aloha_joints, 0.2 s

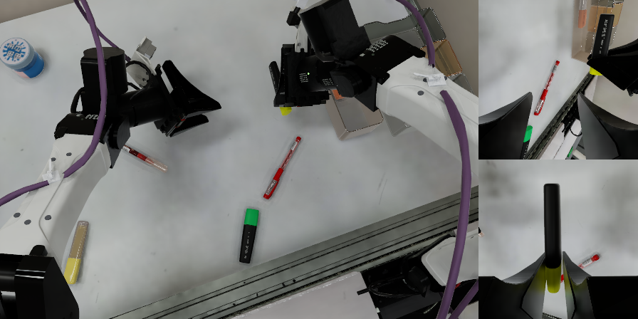R joints 13 99 73 -33 -11 27, 385 -168 112, 46 30 -84, -9 -92 -38, 16. L joints -26 123 90 -12 44 -47, 409 -27 114, 18 -84 -51, -3 -52 85, 51. Camera 142 4 753, 24 -9 -97, -34 -94 0
[-0.445, 2.139, 1.564, -0.208, 0.774, -0.821, 0.62, 0.221, 1.722, 1.282, -0.574, -0.201, 0.467, 0.19]

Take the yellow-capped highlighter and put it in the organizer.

[-0.391, 2.024, 1.525, -0.480, 0.728, -0.537, 0.62, 0.111, 1.639, 1.257, -0.713, -0.181, 0.278, 0.00]
